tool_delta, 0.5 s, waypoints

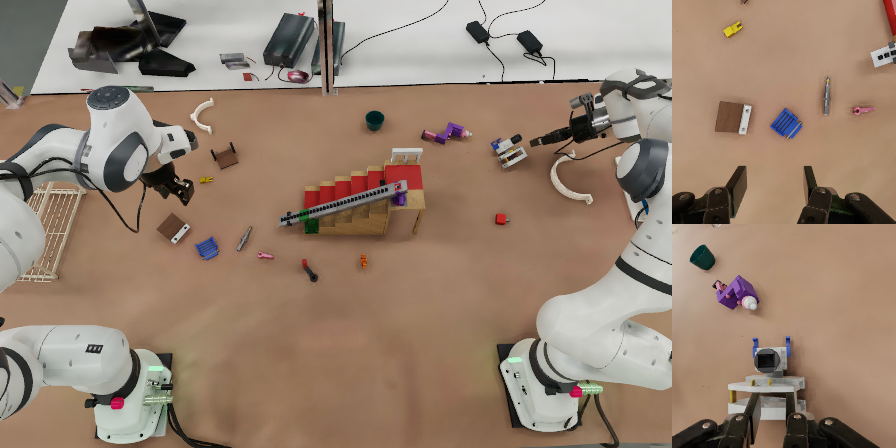R 620 1118 839, -67 72 19, 67 47 58, 25. L -398 917 528, 0 100 1, 94 0 -34, 51. Camera 1206, -1 90 44, 100 1 0

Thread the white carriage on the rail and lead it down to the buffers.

R514494523502504498499 L500503502500500502499
